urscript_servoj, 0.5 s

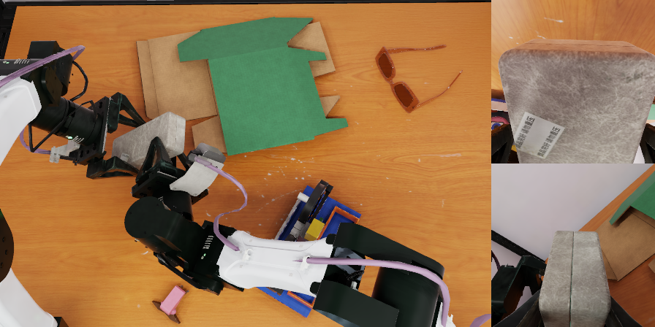R joints 68 121 74 30 56 64, 320 137 154, 97 19 -16, 0 -66 -75, 36. L joints 1 108 82 -66 42 -90, 342 195 109, -2 -66 -75, 100 1 -4, 90. Camera -7 -6 850, 40 2 -92, 0 -100 -2
servoj([1.1950, 2.1174, 1.2925, 0.5190, 0.9832, 1.1230]) # right
rq_move(158) # right
servoj([0.0136, 1.8828, 1.4258, -1.1451, 0.7257, -1.5676]) # left
rq_move(9) # left

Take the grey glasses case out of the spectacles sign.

rq_move(255) # right
servoj([-0.0105, 1.8493, 1.3830, -1.0868, 0.7247, -1.5898]) # left
rq_move(6) # left
